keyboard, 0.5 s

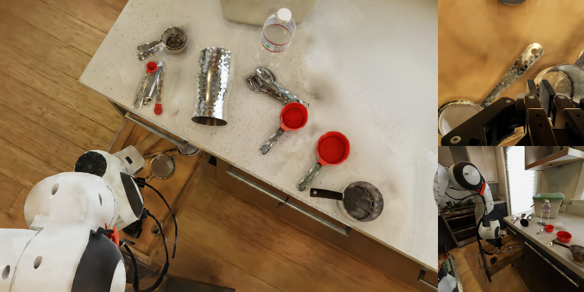R -257 1149 116, 1 100 0, -99 0 13, 7. Camera 884, 1 98 19, 100 -1 0

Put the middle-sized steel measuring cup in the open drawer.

> z25
